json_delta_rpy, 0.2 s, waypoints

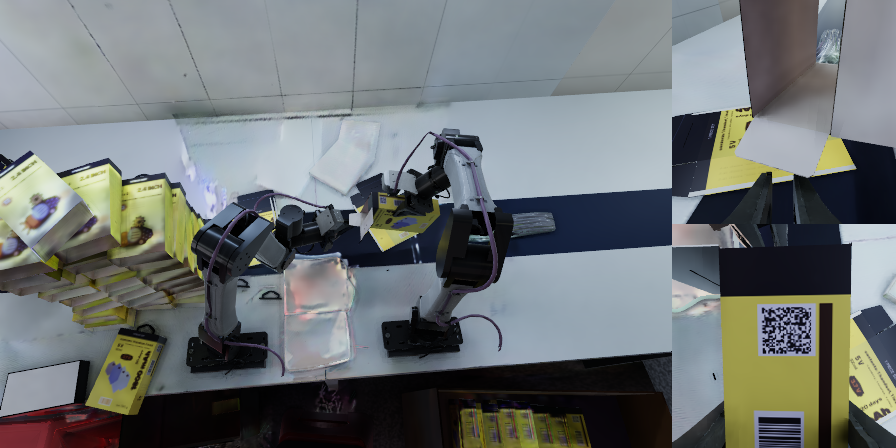R 297 -207 190, 3 56 -83, 100 -8 -1, 44. L 298 -85 98, 26 -94 -20, -97 -26 -6, 11. Camera -145 -22 968, 46 -3 -89, -8 -100 -1

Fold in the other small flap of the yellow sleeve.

{"right": {"position": {"x": -0.1, "y": 0.0, "z": 0.0}, "rotation": {"roll": 0.0, "pitch": 0.1, "yaw": 0.0}, "grip": 0.37}, "left": {"position": {"x": 2.3, "y": -9.8, "z": 27.3}, "rotation": {"roll": -0.9, "pitch": 0.2, "yaw": 0.0}, "grip": 0.11}}
